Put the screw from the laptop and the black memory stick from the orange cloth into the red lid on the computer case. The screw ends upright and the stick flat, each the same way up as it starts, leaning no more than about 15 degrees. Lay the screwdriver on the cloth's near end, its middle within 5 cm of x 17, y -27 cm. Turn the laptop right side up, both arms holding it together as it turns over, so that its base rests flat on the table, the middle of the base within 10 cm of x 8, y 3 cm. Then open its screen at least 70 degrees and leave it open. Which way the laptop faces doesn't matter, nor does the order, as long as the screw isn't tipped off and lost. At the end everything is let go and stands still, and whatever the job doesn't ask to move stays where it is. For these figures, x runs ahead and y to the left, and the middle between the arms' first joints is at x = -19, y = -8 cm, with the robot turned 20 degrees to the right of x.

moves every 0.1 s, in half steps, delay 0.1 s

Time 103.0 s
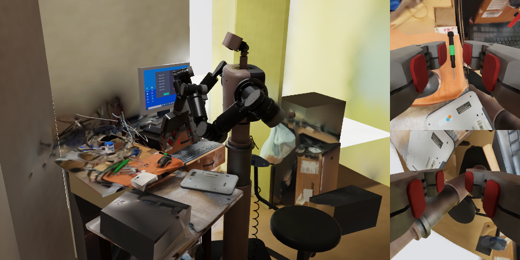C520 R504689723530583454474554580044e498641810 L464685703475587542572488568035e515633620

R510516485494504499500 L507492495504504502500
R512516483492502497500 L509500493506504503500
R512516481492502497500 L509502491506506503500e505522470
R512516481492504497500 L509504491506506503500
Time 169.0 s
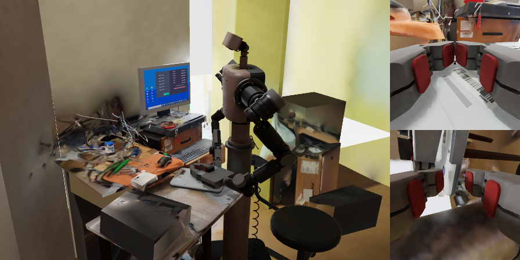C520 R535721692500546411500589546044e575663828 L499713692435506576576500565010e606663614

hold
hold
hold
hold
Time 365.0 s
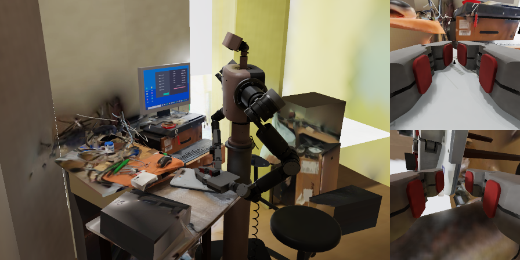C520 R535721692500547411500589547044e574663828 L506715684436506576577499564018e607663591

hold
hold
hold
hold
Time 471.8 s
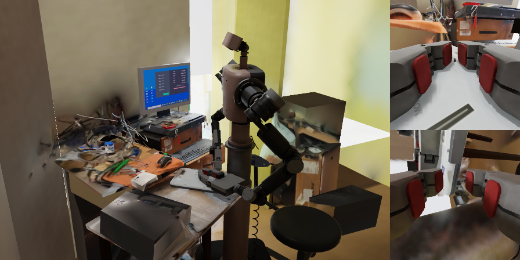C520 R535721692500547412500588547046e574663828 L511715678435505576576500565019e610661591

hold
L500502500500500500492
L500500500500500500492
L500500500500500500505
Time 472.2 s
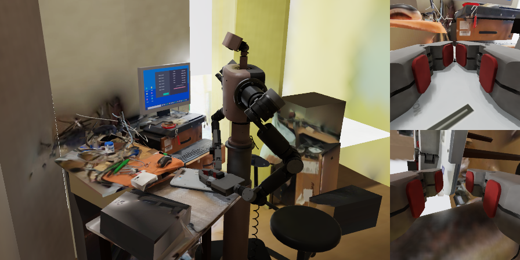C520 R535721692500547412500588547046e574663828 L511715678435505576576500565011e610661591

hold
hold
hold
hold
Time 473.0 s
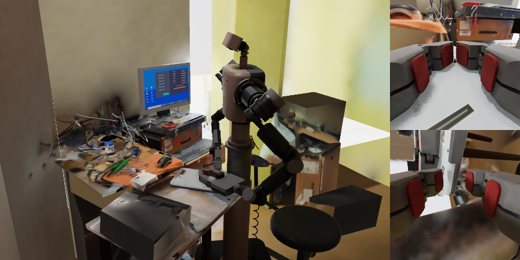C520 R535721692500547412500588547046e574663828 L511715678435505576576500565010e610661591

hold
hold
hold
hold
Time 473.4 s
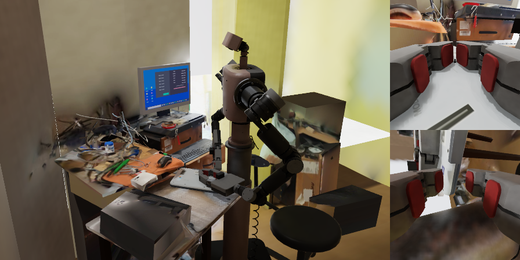C520 R535721692500547412500588547046e574663828 L511715679435505576576500565010e610661591

hold
hold
hold
hold
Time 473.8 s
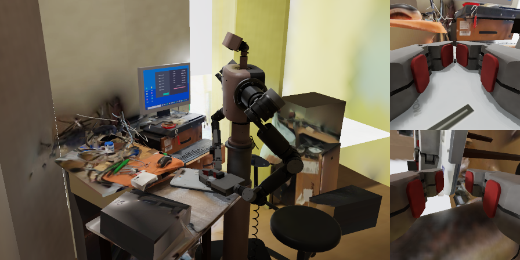C520 R535721692500547412500588547044e574663828 L511715679435505576576500565010e610661591

hold
hold
hold
hold
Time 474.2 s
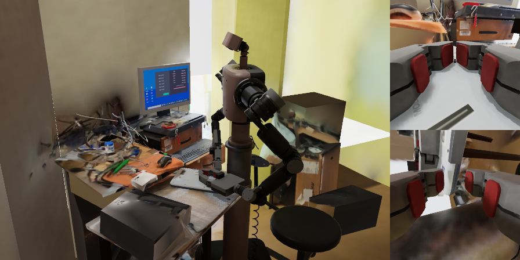C520 R535721692500547412500588547044e574663828 L511715679435505576576500565010e610661591

hold
hold
hold
hold
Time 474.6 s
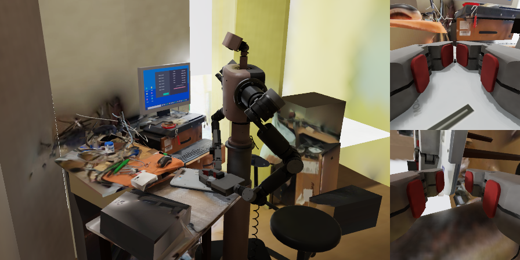C520 R535721692500547412500588547045e574663828 L511715679435505576576500565010e610661591

hold
hold
hold
hold
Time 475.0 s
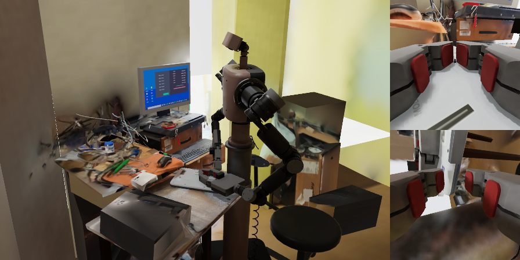C520 R535721692500547412500588547044e574663828 L511715679435505576576500565010e610661591

hold
hold
hold
hold
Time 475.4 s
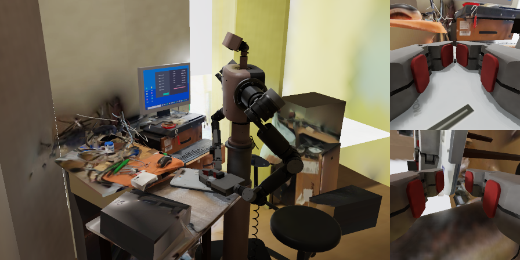C520 R535721692500547412500588547044e574663828 L511715679435505576576500565010e610661591

hold
hold
hold
hold
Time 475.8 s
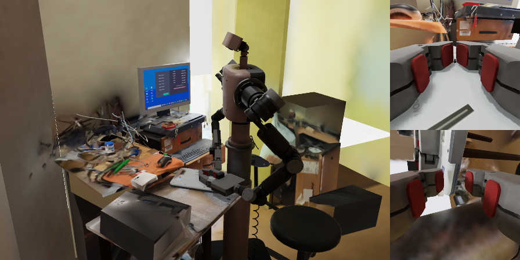C520 R535721692500547412500588547044e574663828 L511715679435505576576500565010e610661591

hold
hold
hold
L500498500
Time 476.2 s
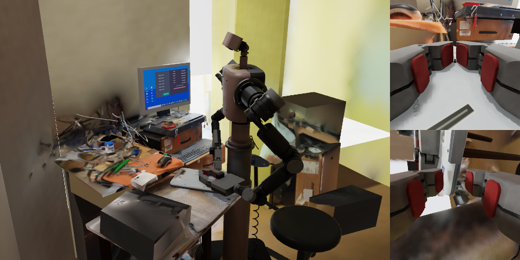C520 R535721692500547412500588547044e574663828 L511715679435505576576500565010e610661591

L500494500
L500492500
L500490500
L500494500
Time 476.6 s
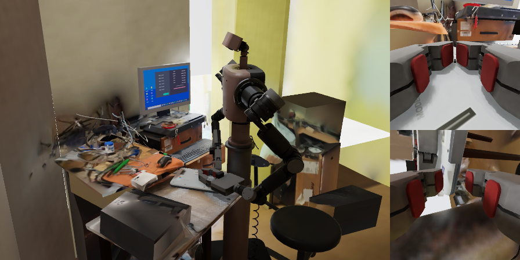C520 R535721692500547412500588547045e574663828 L510714678434505575575500566010e610661591

hold
hold
hold
hold
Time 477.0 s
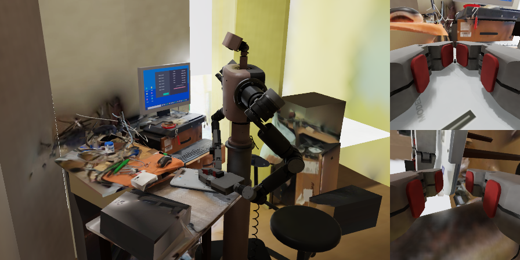C520 R535721692500547412500588547046e574663828 L510713678434505575575500566010e611660591

hold
hold
hold
hold
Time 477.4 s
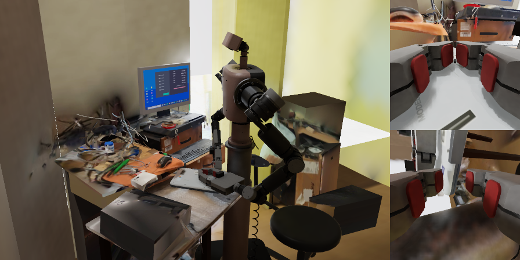C520 R535721692500547412500588547046e574663828 L510713678434505575575500566010e611660591

hold
hold
hold
hold
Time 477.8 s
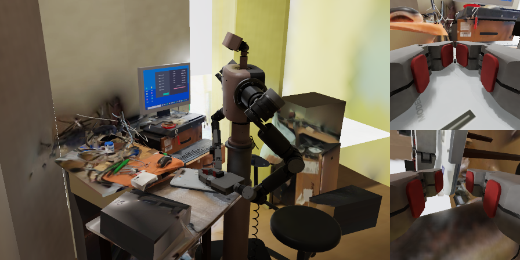C520 R535721692500547412500588547046e574663828 L510713678434505575575500566010e611660591

hold
hold
hold
hold
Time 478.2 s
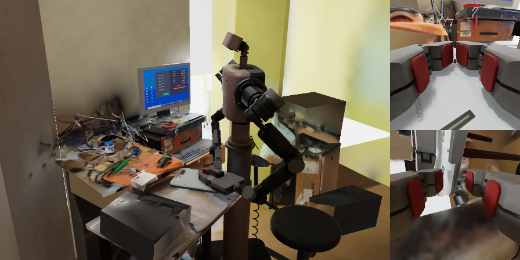C520 R535721692500547412500588547046e574663828 L510713678434505575575500566010e611660591

hold
hold
hold
hold
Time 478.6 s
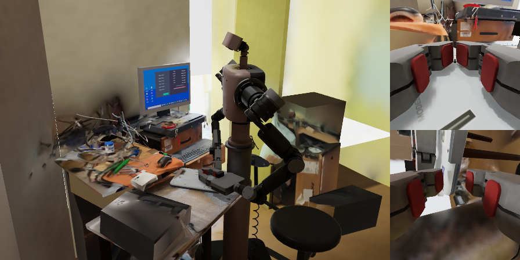C520 R535721692500547412500588547046e574663828 L510713678434505575575500566010e611660591

hold
hold
hold
hold
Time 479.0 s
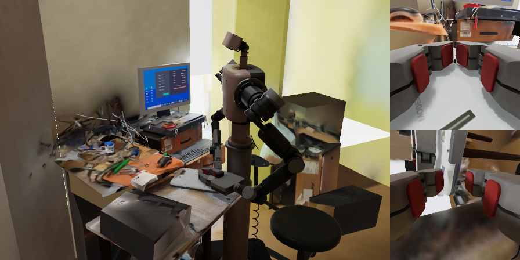C520 R535721692500547412500588547046e574663828 L510713678434505575575500566010e611660591

hold
hold
hold
hold
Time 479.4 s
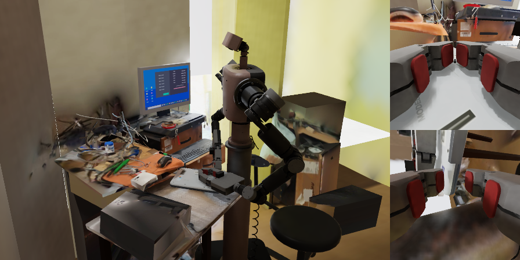C520 R535721692500547412500588547045e574663828 L510713678434505575575500566010e611660591

hold
hold
hold
hold
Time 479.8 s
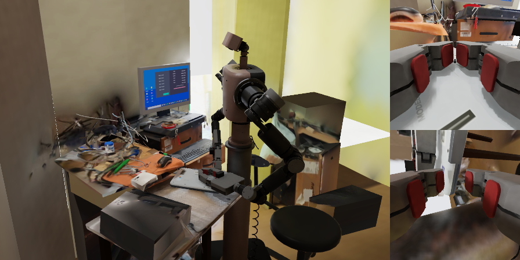C520 R535721692500547412500588547045e574663828 L510713678434505575575500566010e611660591

hold
hold
hold
hold
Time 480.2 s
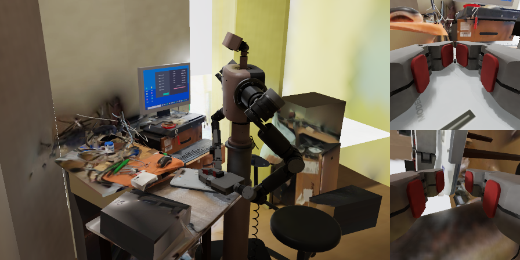C520 R535721692500547412500588547043e574663828 L510713678434505575575500566010e611660591

hold
hold
hold
hold
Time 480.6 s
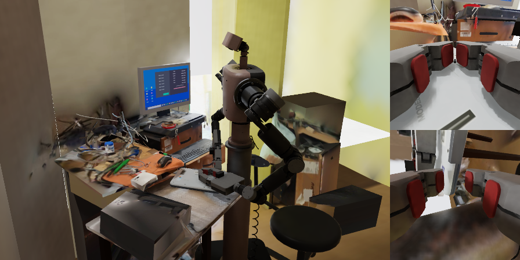C520 R535721692500547412500588547044e574663828 L510713678434505575575500566010e611660591

hold
hold
hold
hold
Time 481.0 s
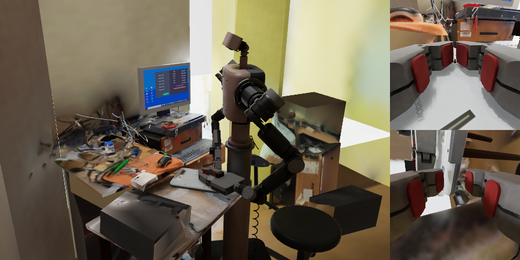C520 R535721692500547412500588547044e574663828 L510713678434505575575500566010e611660591

hold
hold
hold
hold
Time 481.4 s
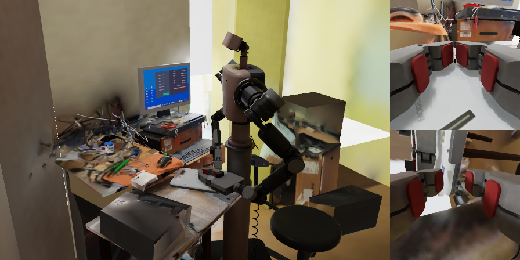C520 R535721692500547412500588547045e574663828 L510713678434505575575500566010e611660591

hold
hold
hold
hold
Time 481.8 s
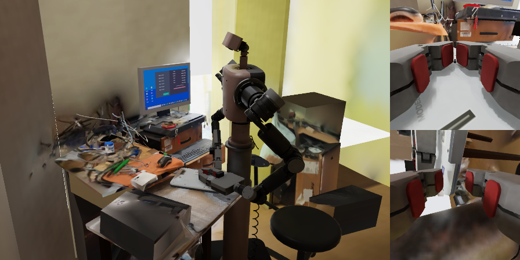C520 R535721692500547412500588547045e574663828 L510713678434505575575500566010e611660591

hold
L500496500
L500490502
L498484502
